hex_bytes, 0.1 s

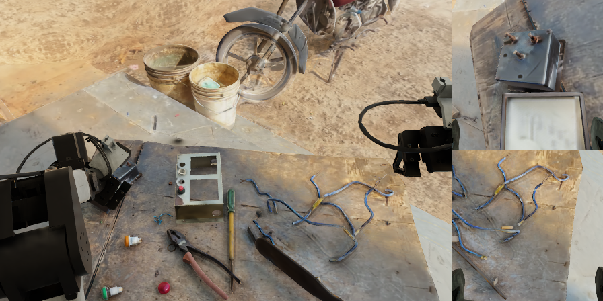R 325 414 412, -3 87 49, 100 2 3, 98. L -293 643 596, -4 68 74, 83 43 -35, 96. Camera 737, 0 68 73, 100 0 0

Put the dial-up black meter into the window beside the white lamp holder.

8008008008008008000007EC80F8117FB7F37FD000
